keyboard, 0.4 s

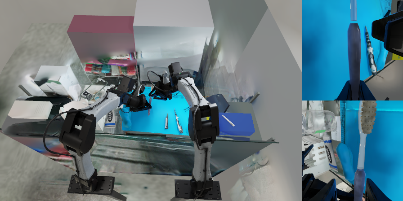R 5 807 531, -71 70 9, 70 72 -2, 34. L -18 832 475, 70 70 10, 71 -70 -7, 10. Camera 938, -1 85 53, 100 1 0

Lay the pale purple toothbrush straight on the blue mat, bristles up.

R> a7 f7 s1 L> x10
